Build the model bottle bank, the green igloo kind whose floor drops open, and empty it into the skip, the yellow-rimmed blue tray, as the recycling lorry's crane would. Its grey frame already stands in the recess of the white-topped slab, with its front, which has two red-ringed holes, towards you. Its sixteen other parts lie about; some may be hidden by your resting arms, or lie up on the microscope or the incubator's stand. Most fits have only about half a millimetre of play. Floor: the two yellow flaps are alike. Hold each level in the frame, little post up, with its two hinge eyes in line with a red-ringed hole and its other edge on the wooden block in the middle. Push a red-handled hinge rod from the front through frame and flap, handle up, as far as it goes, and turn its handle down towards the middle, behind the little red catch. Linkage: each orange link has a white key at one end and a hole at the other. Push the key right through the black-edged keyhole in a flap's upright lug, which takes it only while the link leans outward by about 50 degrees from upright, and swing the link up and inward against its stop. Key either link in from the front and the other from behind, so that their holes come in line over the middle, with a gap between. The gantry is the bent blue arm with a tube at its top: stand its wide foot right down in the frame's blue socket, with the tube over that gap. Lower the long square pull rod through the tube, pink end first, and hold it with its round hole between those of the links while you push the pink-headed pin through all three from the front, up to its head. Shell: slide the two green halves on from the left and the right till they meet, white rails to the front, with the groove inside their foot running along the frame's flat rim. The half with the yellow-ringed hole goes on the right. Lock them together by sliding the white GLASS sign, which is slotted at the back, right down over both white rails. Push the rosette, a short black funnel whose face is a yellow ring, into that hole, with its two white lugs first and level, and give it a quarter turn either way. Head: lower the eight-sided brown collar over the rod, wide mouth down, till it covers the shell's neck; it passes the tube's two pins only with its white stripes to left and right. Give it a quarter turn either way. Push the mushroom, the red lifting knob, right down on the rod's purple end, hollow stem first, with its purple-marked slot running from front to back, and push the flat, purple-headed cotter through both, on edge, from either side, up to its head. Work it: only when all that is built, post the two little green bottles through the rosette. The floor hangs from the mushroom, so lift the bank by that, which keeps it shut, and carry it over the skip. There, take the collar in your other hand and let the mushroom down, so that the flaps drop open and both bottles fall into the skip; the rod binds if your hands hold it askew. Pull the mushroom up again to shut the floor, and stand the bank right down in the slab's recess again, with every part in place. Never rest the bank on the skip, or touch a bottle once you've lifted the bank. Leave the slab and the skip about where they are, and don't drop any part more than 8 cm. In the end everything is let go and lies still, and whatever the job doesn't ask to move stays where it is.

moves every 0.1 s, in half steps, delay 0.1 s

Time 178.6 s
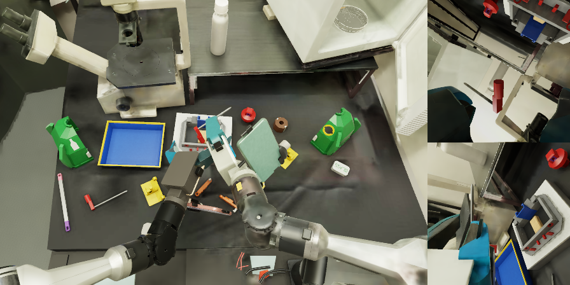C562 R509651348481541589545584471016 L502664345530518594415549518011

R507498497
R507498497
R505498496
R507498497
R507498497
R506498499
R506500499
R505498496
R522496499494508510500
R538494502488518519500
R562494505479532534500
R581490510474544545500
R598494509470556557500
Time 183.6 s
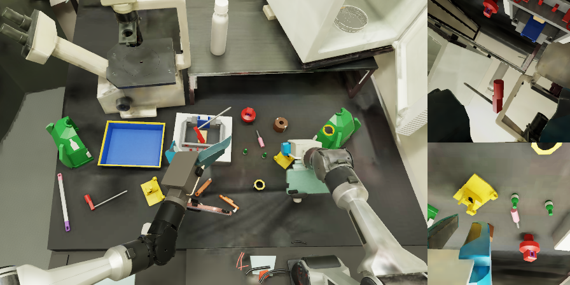C562 R569695353499587549400501495021 L502664345530518594415549518011

R504526505
R503518502
R502518501
R503520499
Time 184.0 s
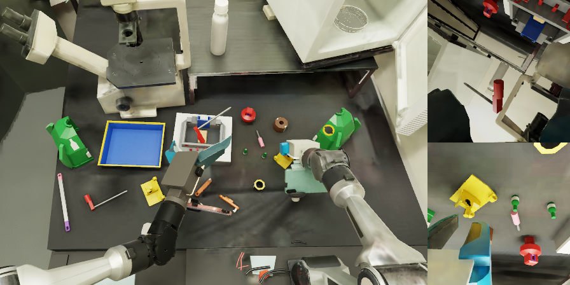C562 R569698355498587550400501495021 L502664345530518594415549518011

R501522498
R501518498
R501514498
R501512498
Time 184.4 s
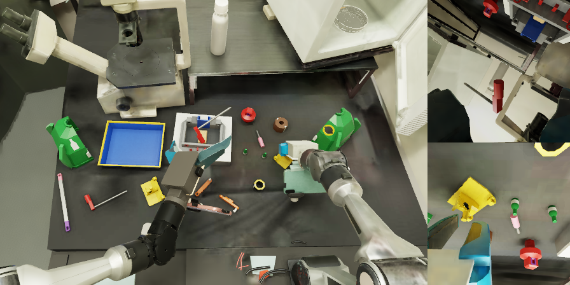C562 R569700355498587550400501495021 L502664345530518594415549518011

R502510497
R503510495
R503508495
R503506495
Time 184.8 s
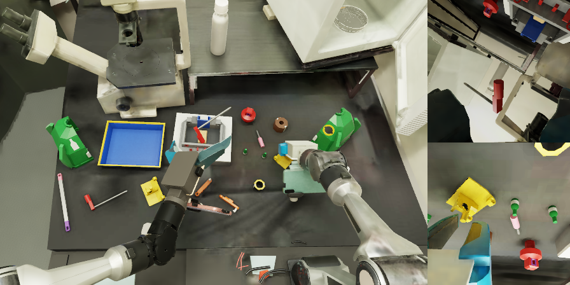C562 R569701355498587550400501495021 L502664345530518594415549518011

R503506495
R503506495
R503506495
R503506495
R503506495
R502506497
R502504497
hold
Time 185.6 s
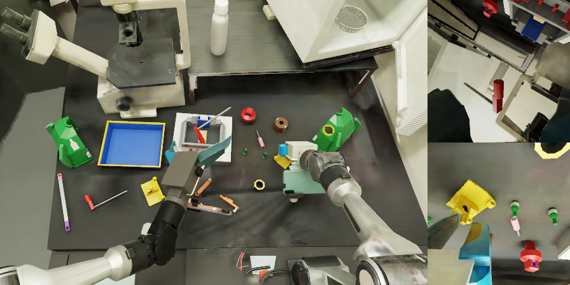C562 R569701355498587550400501495021 L502664345530518594415549518011

hold
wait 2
R502500501502500501494
R500500500502500501494
R499498502502500501489
